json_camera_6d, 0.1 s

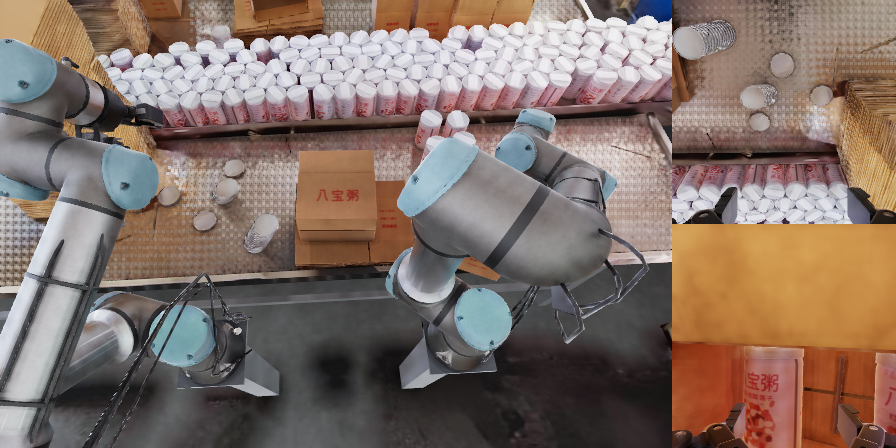R 392 27 1024, -14 82 56, 32 -49 81, 78. L -400 -197 788, -2 -3 100, -100 5 -2, 88. Camera 1020, -2 -47 -88
{"right": {"position": [0.392, 0.027, 1.024], "rotation": [-0.937, -0.290, 0.197, 0.323, -0.495, 0.807], "gripper": 0.078}, "left": {"position": [-0.400, -0.197, 0.788], "rotation": [0.049, 0.998, 0.033, -0.999, 0.049, -0.016], "gripper": 0.088}}

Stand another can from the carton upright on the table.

{"right": {"position": [0.390, 0.031, 1.023], "rotation": [-0.937, -0.289, 0.197, 0.316, -0.458, 0.831], "gripper": 0.078}, "left": {"position": [-0.400, -0.197, 0.788], "rotation": [0.049, 0.998, 0.033, -0.999, 0.049, -0.016], "gripper": 0.088}}
